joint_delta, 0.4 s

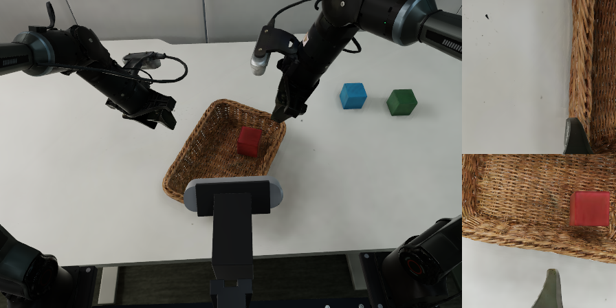R joints 29 90 -72 12 64 -49, 279 -108 234, 8 29 -95, 95 -31 -2, 68. L joints -16 99 -60 -33 50 27, 305 129 154, 4 -44 -90, -41 -83 39, 45. Camera -136 6 708, 54 -3 -84, -5 -100 0

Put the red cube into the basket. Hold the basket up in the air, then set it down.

R500500500500500500501 L499491493503506494501
